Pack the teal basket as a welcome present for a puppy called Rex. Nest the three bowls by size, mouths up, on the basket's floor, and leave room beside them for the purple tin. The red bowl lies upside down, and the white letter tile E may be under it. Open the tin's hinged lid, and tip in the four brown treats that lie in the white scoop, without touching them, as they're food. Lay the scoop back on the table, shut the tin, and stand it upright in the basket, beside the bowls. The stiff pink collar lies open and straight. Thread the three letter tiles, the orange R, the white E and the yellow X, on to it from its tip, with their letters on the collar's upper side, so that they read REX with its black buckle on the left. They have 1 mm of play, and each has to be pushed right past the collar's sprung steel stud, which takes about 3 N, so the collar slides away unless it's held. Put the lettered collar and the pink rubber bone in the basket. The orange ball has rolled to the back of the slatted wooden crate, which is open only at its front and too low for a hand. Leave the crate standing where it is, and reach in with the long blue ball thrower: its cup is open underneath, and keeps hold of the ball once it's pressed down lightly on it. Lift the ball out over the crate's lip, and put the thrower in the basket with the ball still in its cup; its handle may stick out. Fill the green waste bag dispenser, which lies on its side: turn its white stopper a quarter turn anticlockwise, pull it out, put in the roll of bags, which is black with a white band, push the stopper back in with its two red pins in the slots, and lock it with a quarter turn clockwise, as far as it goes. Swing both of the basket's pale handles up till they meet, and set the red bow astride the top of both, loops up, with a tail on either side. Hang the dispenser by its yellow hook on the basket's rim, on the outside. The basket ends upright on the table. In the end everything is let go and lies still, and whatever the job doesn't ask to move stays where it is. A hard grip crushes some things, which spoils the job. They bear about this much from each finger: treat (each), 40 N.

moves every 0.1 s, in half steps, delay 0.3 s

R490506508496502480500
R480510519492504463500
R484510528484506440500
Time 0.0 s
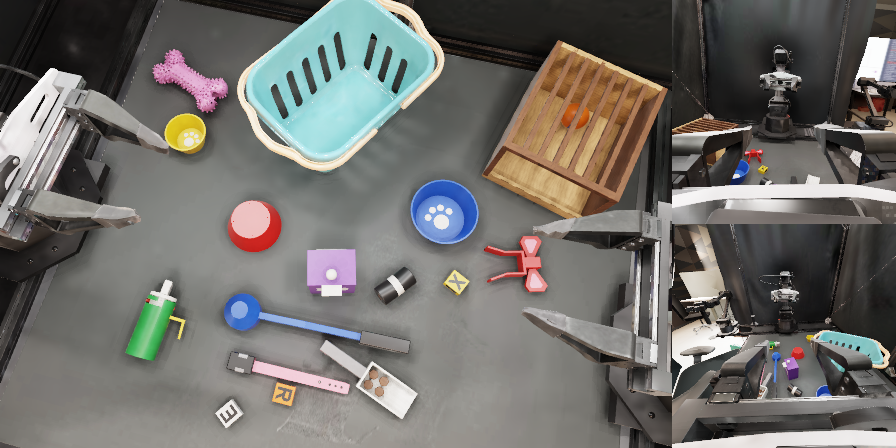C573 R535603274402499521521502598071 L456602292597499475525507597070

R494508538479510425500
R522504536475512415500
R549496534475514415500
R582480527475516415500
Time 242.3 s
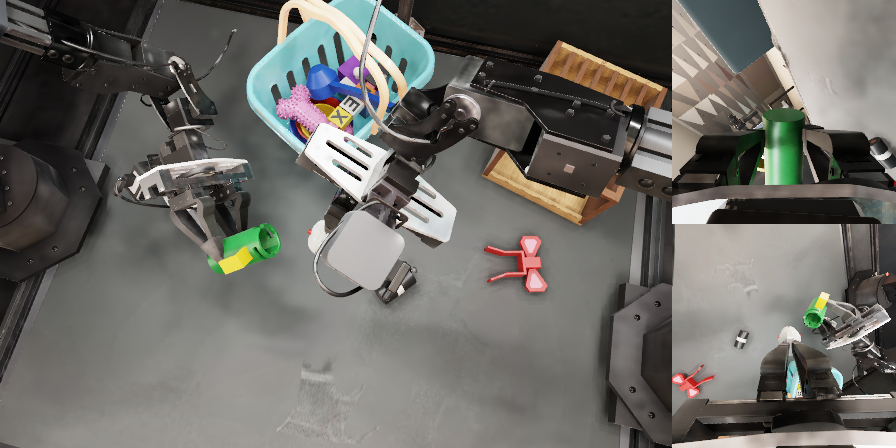C573 R496636291465592483412474539010 L465645285534527410453422458038

R556638529519482459491
R536598514511488475491
R523570501505492487491
R513548495501494494491
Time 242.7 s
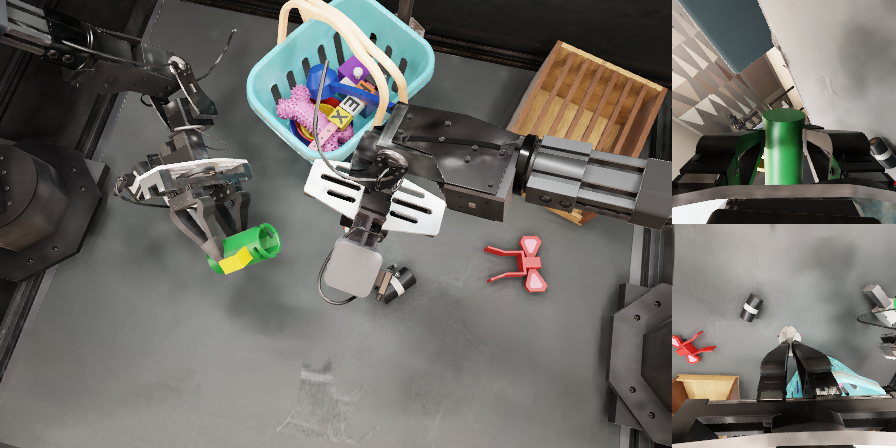C573 R505660299494600496404495527010 L465645285534527410453422458038

R511538493501494494491
R513534493501496494491
R512532491499496494491
R513526493499496496491
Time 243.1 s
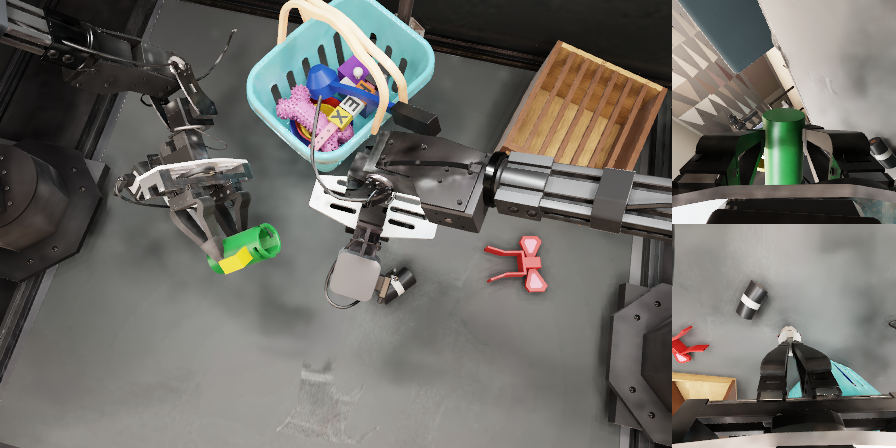C573 R506668300498600498403498524010 L465645285534527410453422458038

R513520493
R511516493
R513516493499498494491
R513516493499498494491
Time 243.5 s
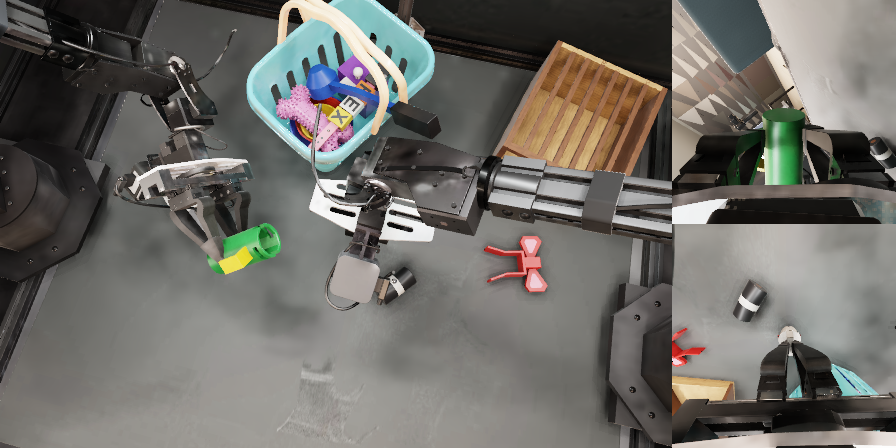C573 R506670300498600498403498524010 L465645285534527410453422458038

R509510494
R505506497
R503504497
hold
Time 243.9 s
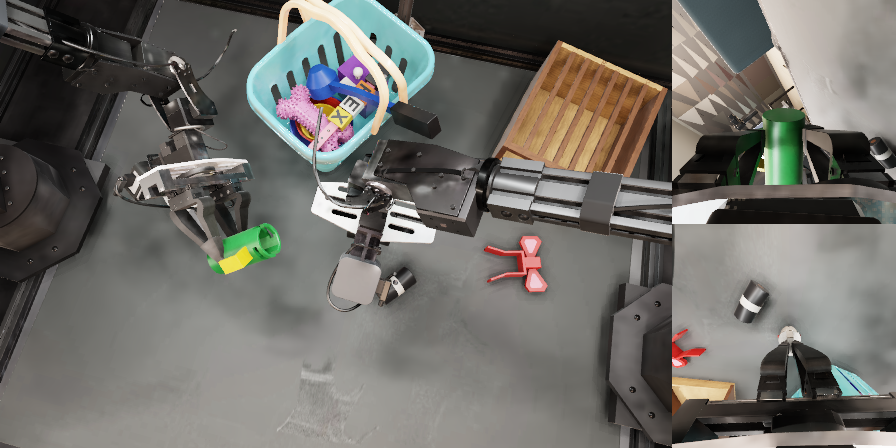C573 R507671300499600498403500524010 L465645285534527410453422458038

hold
R502502498500498500525
R502502500500500500525
R500500500500500500519
hold
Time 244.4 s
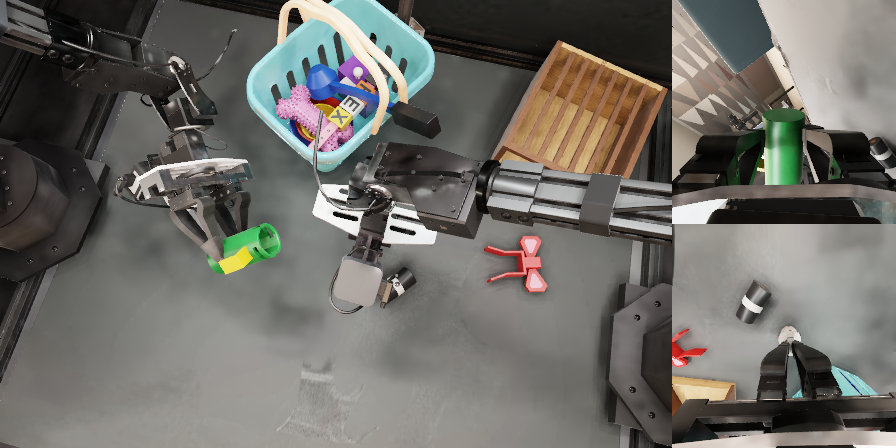C573 R508672300500600498403500523015 L465645285534527410453422458038

hold
hold
hold
R498478502
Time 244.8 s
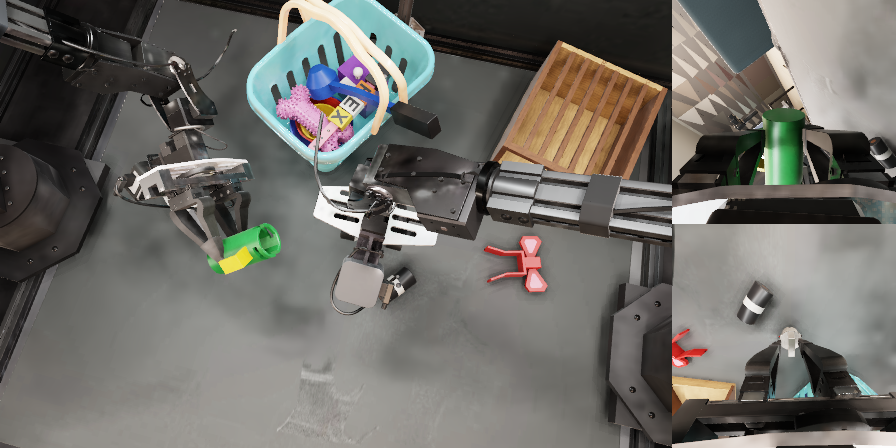C573 R508672299500600498403500523033 L465645285534527410453422458038

R498458500
R504424489497516505500
R508398480496532511500
R519408465491554514500
R534436451485566514500
R541498446483572514518
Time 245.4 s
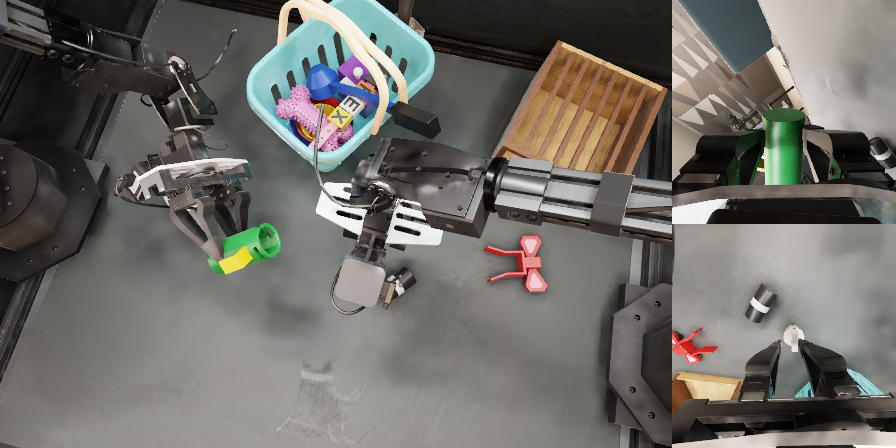C573 R509664298499600496405500532033 L465645285534527410453422458038

R544546447483572514518
R536560461488556509510
R529548475491542506500
R516524488495524505500
